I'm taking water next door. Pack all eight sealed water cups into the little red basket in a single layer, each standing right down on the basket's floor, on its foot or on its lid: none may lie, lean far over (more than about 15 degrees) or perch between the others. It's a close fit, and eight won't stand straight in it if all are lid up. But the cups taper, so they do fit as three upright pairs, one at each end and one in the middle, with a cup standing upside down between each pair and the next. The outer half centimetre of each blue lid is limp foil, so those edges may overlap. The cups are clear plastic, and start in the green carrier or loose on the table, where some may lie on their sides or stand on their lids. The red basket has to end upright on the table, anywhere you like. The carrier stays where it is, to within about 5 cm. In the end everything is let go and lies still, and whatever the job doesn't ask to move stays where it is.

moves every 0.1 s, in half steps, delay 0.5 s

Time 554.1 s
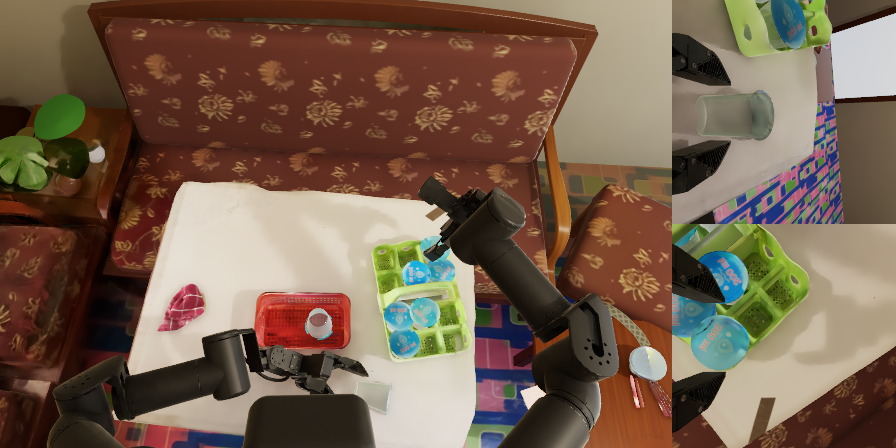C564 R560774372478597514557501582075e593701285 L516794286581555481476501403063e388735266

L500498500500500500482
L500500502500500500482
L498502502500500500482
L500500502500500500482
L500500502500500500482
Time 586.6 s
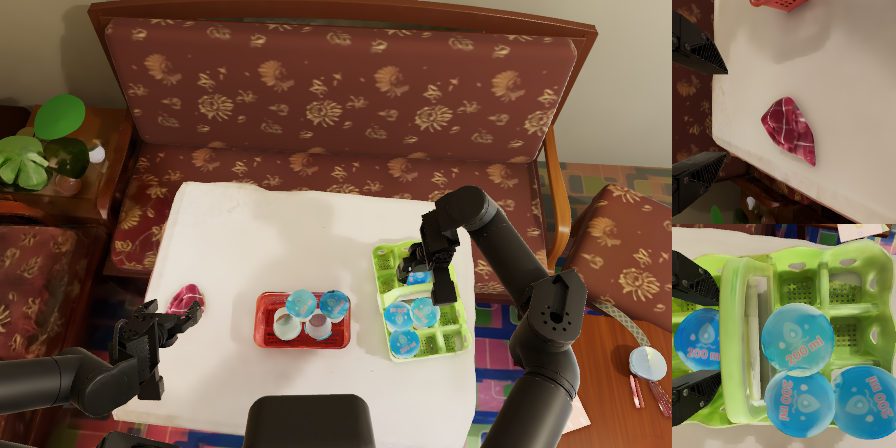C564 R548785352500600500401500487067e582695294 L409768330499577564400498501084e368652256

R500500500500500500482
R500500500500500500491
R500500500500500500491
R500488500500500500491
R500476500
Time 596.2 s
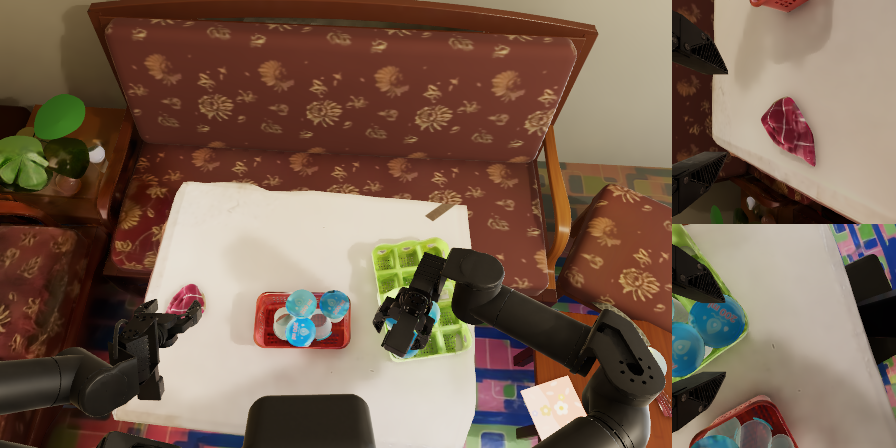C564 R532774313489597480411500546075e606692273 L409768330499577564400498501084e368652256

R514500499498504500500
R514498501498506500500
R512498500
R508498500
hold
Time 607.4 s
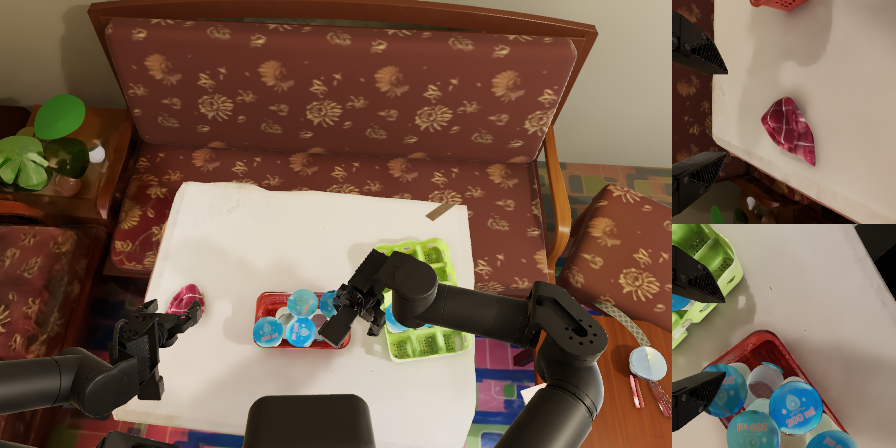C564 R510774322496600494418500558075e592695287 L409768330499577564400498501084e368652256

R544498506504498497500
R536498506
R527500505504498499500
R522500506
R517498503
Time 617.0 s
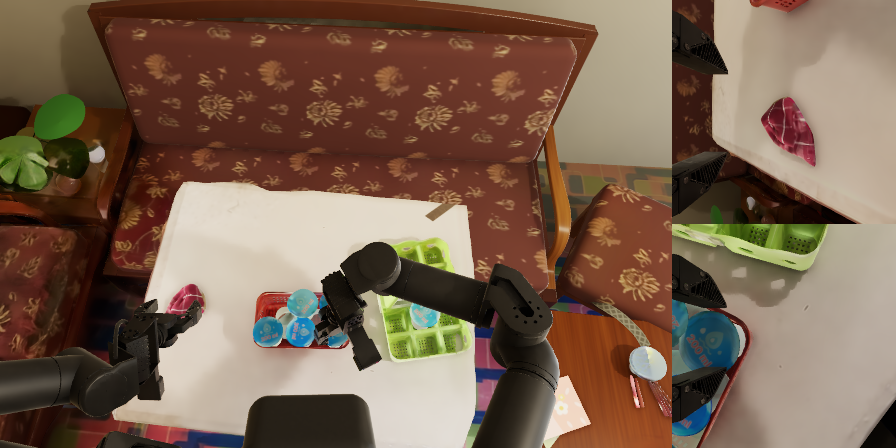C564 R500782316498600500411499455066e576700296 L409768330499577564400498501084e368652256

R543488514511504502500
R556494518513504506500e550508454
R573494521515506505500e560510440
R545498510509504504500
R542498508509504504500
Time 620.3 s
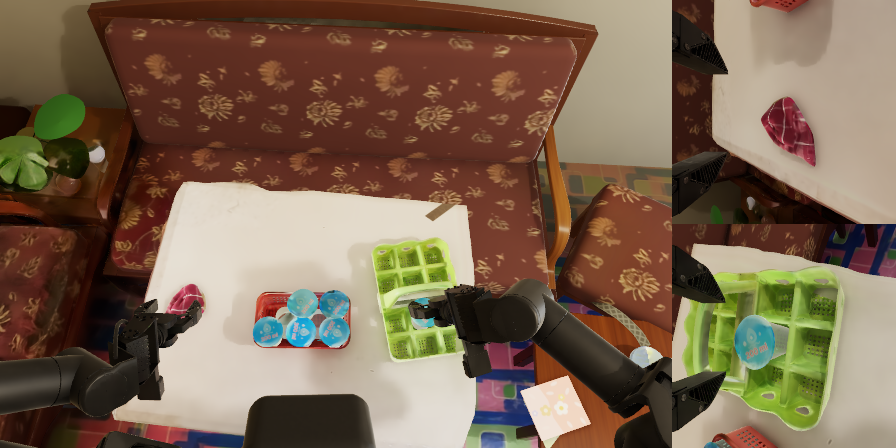C564 R551771333488591540405500469075e616691256 L409768330499577564400498501084e368652256

R500510498500500500491
R498506498500500500491
R498502498500500500482
R498502498500500500482
R498502498500500500482
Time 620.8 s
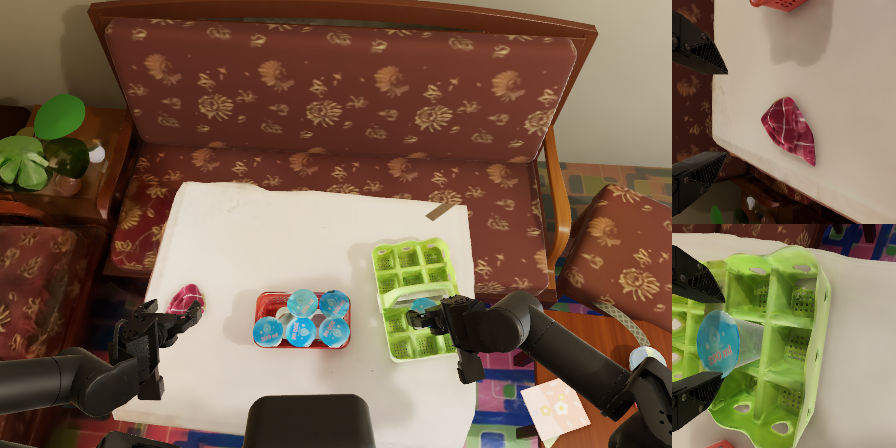C564 R551784332488591539405500469075e615695256 L409768330499577564400498501084e368652256

R500502498500500500482
R499502496500500500482
R499504496498500498482
R499504496498500498491
R500504498500500500491
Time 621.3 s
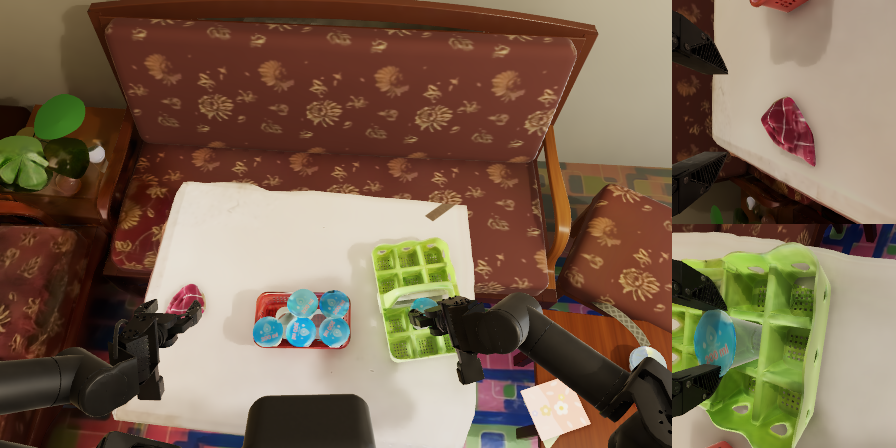C564 R551785332488591540405500470058e615695256 L409768330499577564400498501084e368652256

R502492498500500500491
R501480496
R500448498
R500418508
R500404512
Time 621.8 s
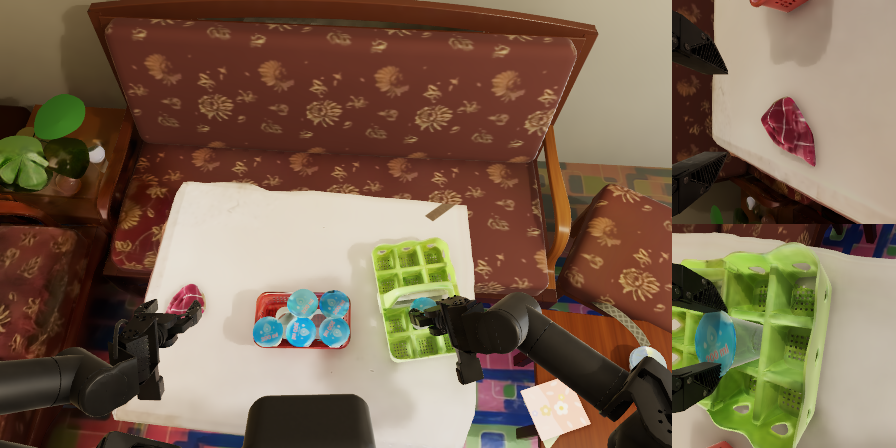C564 R551784332488591540405501470054e615695256 L409768330499577564400498501084e368652256

R500400512
R492398512
R486398511504498501490
R454410513504494501490e485500537
R426422516504494499490e473508560
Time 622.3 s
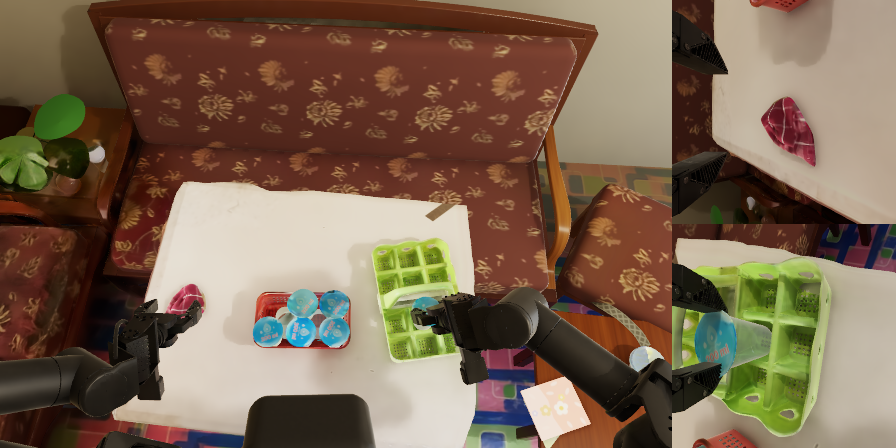C564 R551775330488592538405500470054e616692256 L409768330499577564400498501084e368652256

R410454509500492502490
R420478509502492502490
R426488506502494502490
R451492501
R449494501500494500490
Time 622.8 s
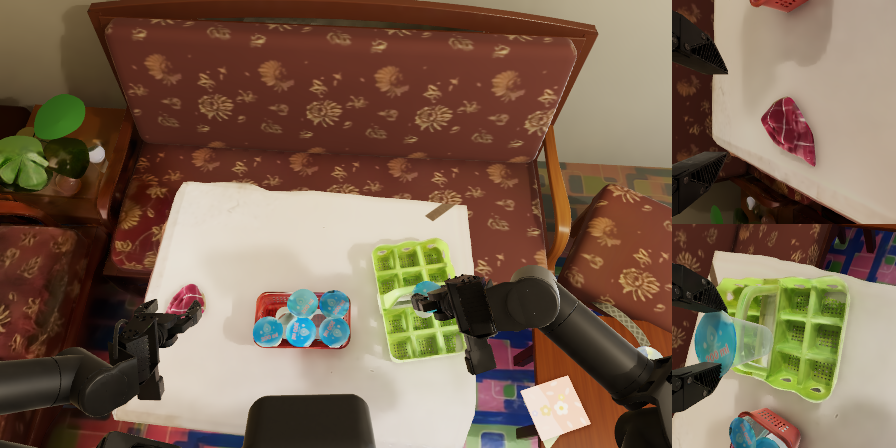C564 R546752331488591539405501468054e615688259 L409768330499577564400498501084e368652256

R438496506500494500490
R421496503500492500490
R452496503
R450496503500496500490e467516533
R438496508500496500490e458518538
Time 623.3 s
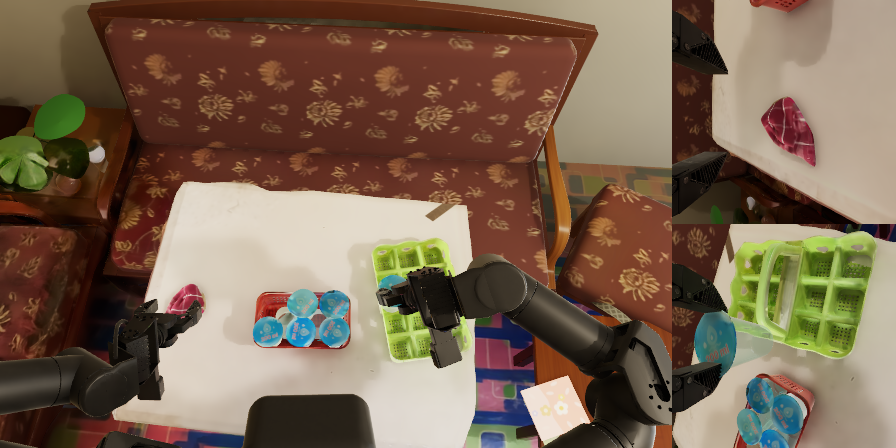C564 R529748332486591539407501464054e607690272 L409768330499577564400498501084e368652256

R419498501500492502490
R451498501
R452498503500496500490
R438496508500496500490
R423496502500492502490
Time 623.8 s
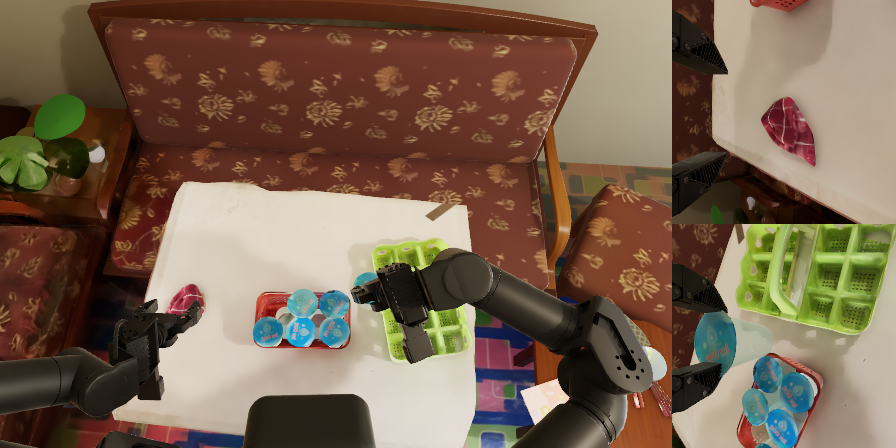C564 R514747333485591538408502460054e599692282 L409768330499577564400498501084e368652256

R452496503
R454502505
R440508505502496500490
R425510502500492500490
R452504503
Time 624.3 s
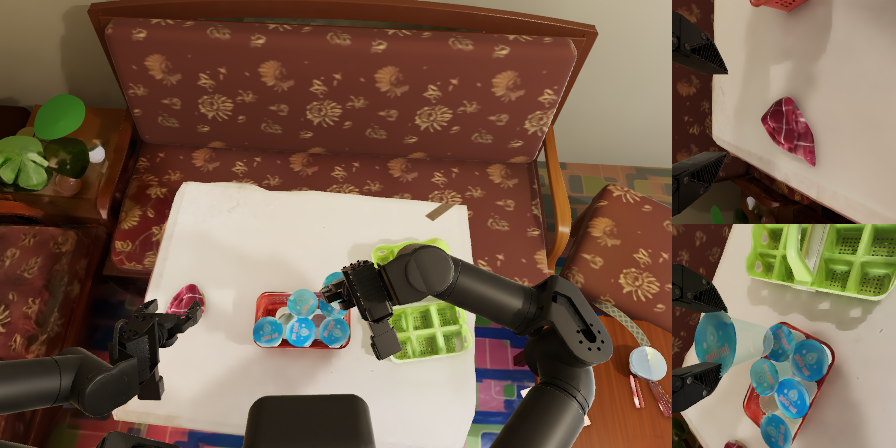C564 R498748333482591537411501455054e588695291 L409768330499577564400498501084e368652256

R456512504500496500490
R446526506
R433534500500494500490
R455524498
R461522499
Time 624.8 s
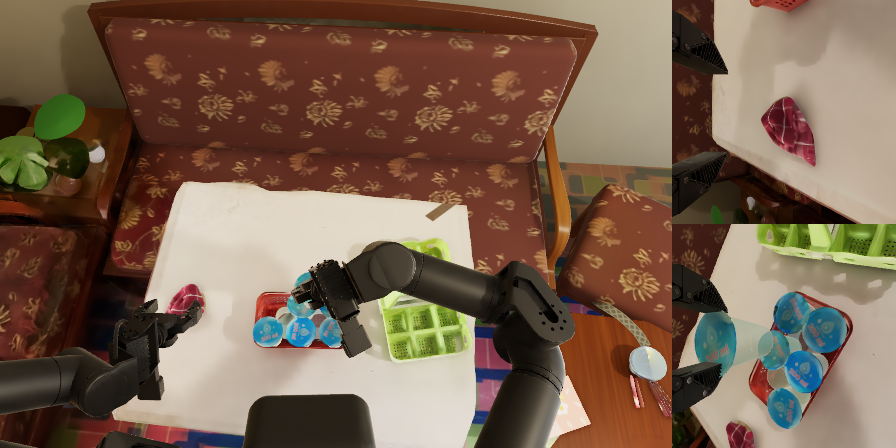C564 R484749334481591536413500452054e576696297 L409768330499577564400498501084e368652256

R460524501500498500490
R457526498
R465520500500496500490
R471516499
R482512499
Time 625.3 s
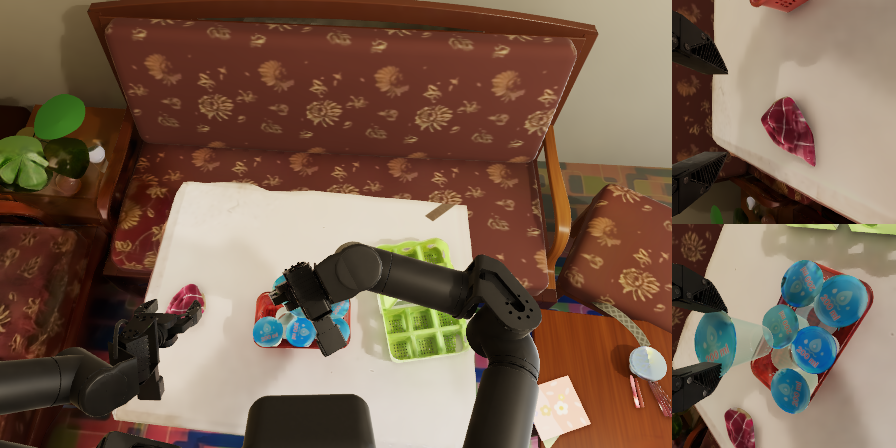C564 R472755335480591536414501449054e566699300 L409768330499577564400498501084e368652256

R484510499
R486508501
R486506501
R486506501500498500490
R486506501e489488504
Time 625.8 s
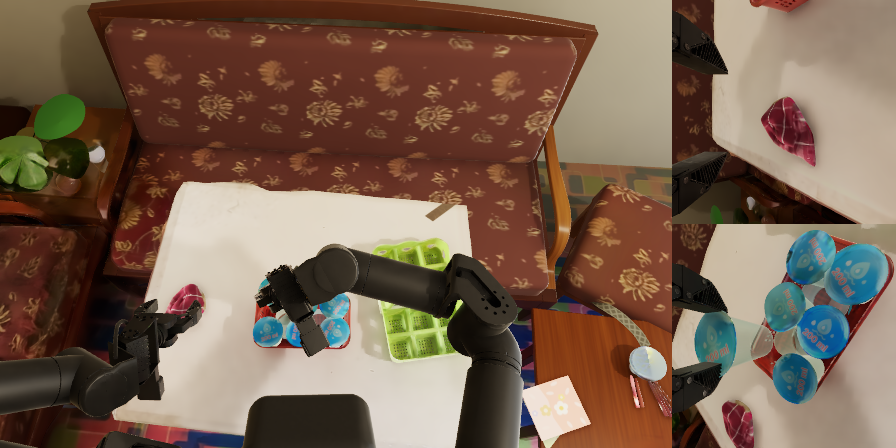C564 R464760335479591535415501447054e558701301 L409768330499577564400498501084e368652256

R486506501e491488504
R493500503
R494498501
R498496502
R498496502
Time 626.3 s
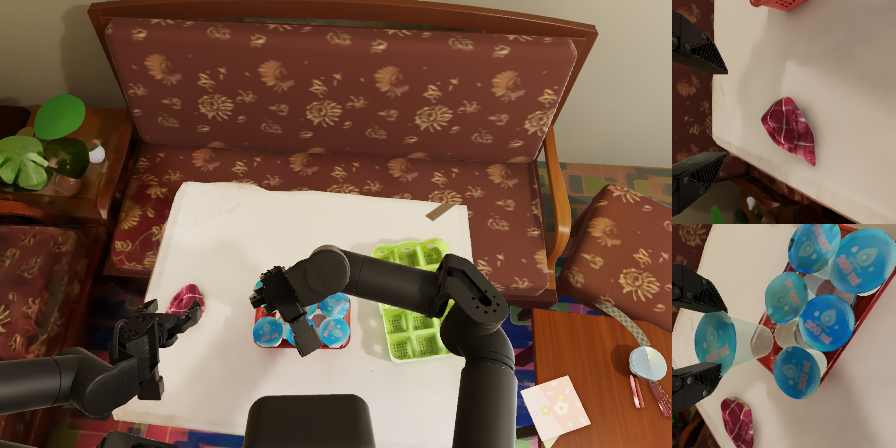C564 R461763335478591535416501446054e555701302 L409768330499577564400498501084e368652256

R498496502
R498496502
hold
hold
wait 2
R498510502502498502490
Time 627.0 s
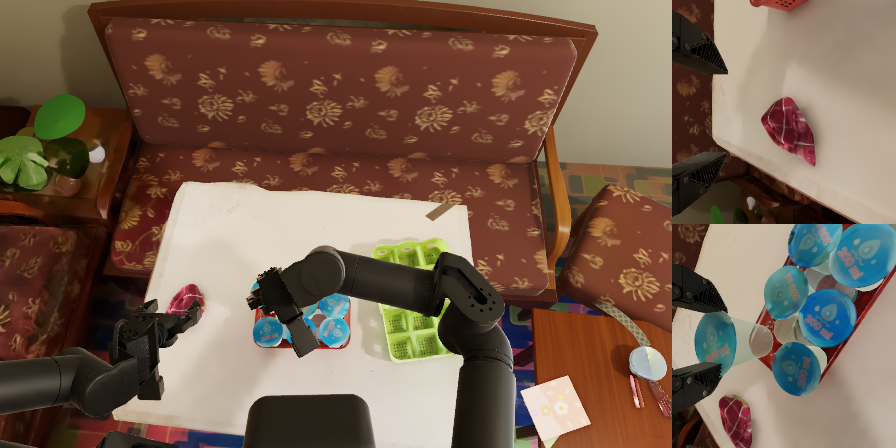C564 R459764335479591535416501446054e554700302 L409768330499577564400498501084e368652256

R497522505
R500546500502498502490
R500564500
R503570493
R503566493
R501552494
R501540494
R499532496
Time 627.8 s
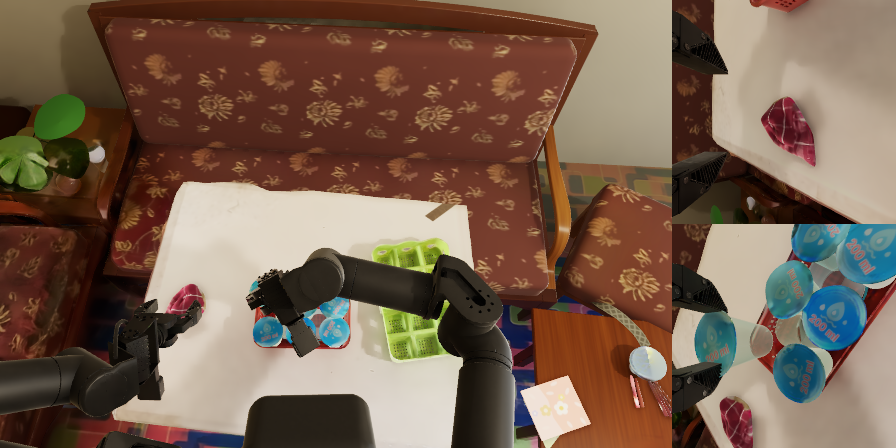C564 R458769337477590538417501445054e554702301 L409768330499577564400498501084e368652256

R499530496
R501524494
R501522494
R502518491498500498514
R502514491498500498513
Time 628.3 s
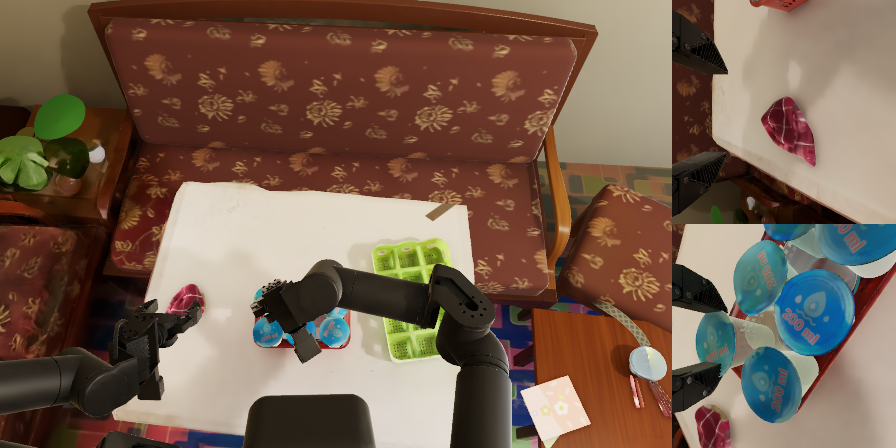C564 R459781336477590537417501445054e554708300 L409768330499577564400498501084e368652256

R502512491498500498509
R503508493
R501506496
R501506496
R501504496
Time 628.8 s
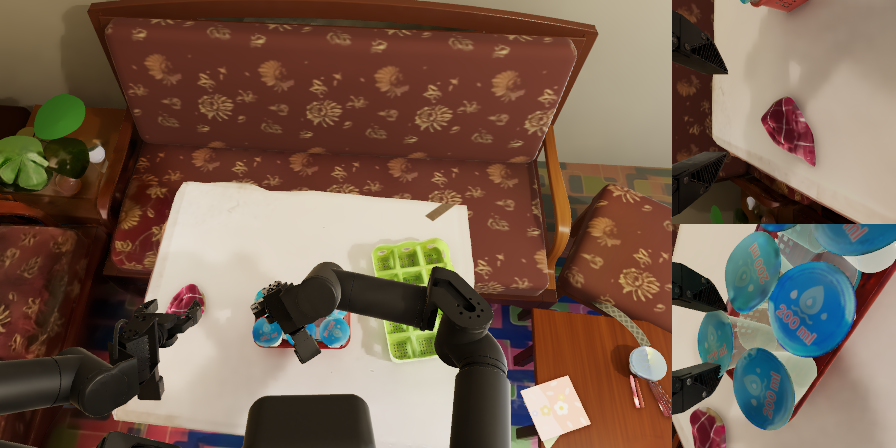C564 R458784337477590538416501445059e553710299 L409768330499577564400498501084e368652256

R502492498
R502480498
R500450502502500502521
R499426506502500502521
R498414509502500502516
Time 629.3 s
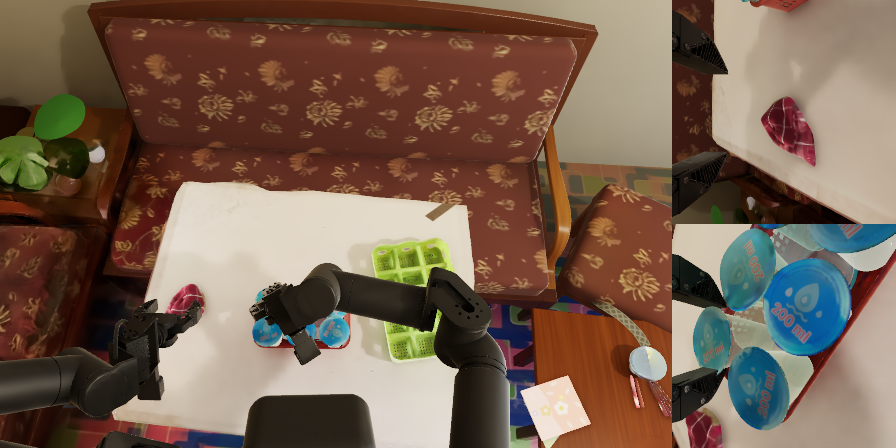C564 R458785336477590537416501445065e553710299 L409768330499577564400498501084e368652256

R498414509502500502506
R499436506
R500458508
R501480506e503478506
R501490504e503482504
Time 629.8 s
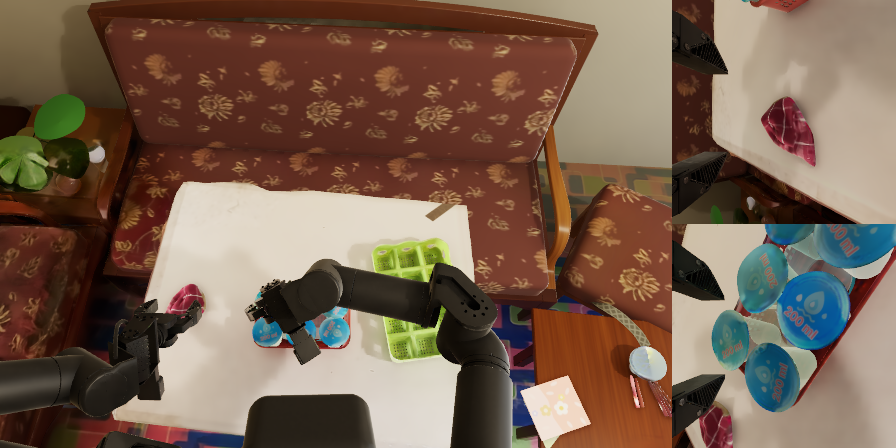C564 R459775335477590536416501445082e554706300 L409768330499577564400498501084e368652256

R503496504
R502498502
R500496502
R500496502
hold
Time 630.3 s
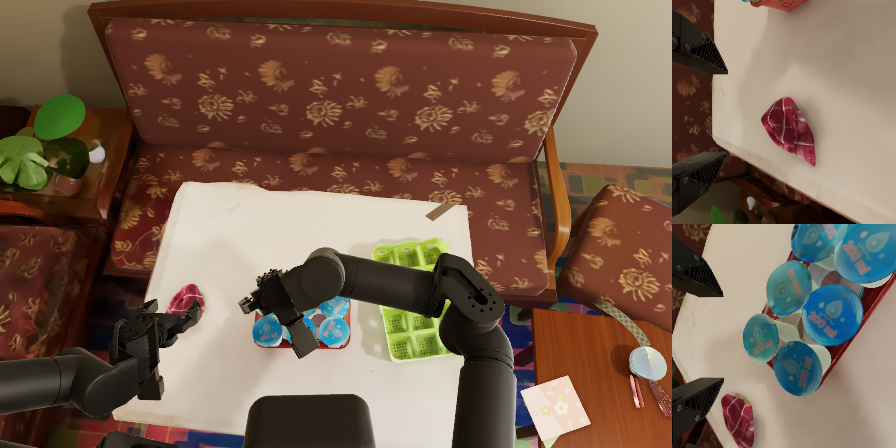C564 R458764335477590537416501445085e555700302 L409768330499577564400498501084e368652256

hold
hold
hold
hold
hold
hold
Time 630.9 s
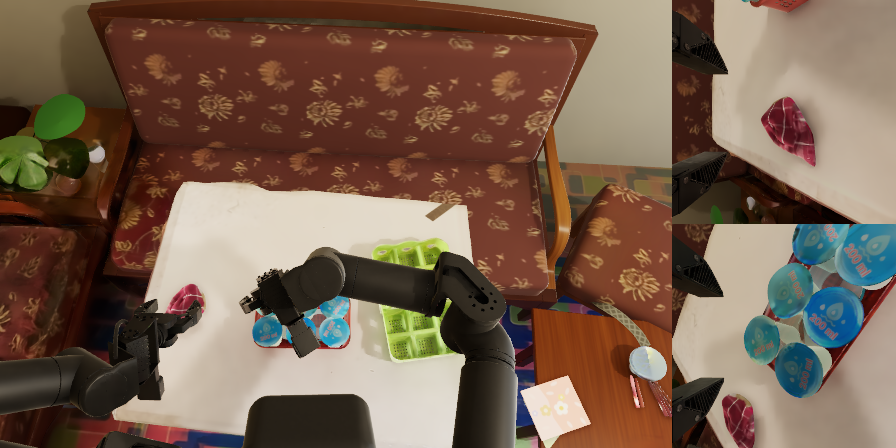C564 R459764336477590537416501445085e555699302 L409768330499577564400498501084e368652256

hold
hold
hold
hold
hold
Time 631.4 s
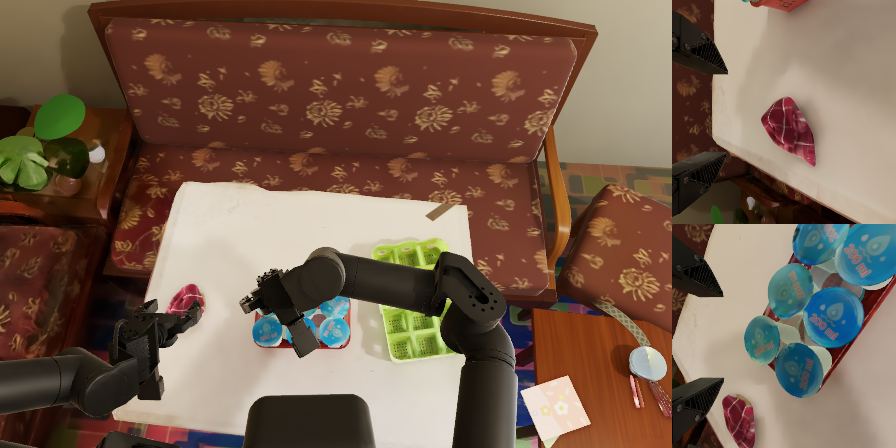C564 R459764336477590537416501445085e555699302 L409768330499577564400498501084e368652256

hold
hold
hold
hold
hold
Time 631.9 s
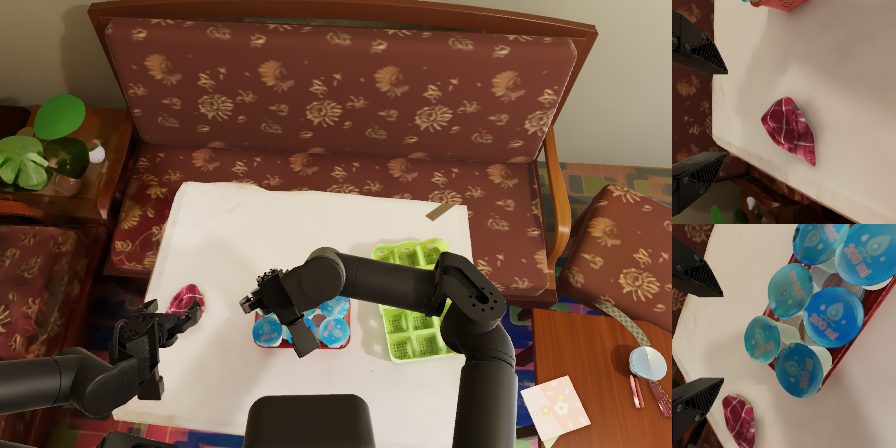C564 R459764336477590537416501445085e555699302 L409768330499577564400498501084e368652256

done
